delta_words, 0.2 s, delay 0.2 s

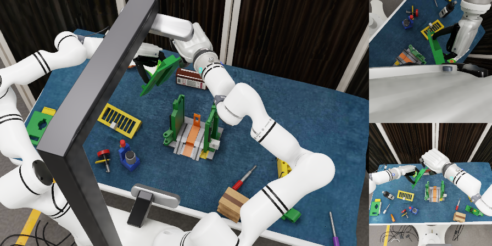R -16 1025 793, -40 91 12, -38 -28 88, 30, tips -14 78 139, -26 124 139, -27 81 80, -45 84 77, -63 89 72. L -88 1192 841, 35 75 -56, 70 18 69, 38, tips 12 74 141, 25 129 140, 30 85 81, 49 88 78, 67 93 74. Camera 1502, 0 87 50, 100 0 0

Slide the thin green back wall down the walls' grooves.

R left 17 down 8 away 12 tipaway 10 ccw 8 tipright 12 open 7t500501500i500499500 L right 0 close 21t500499500i500500500
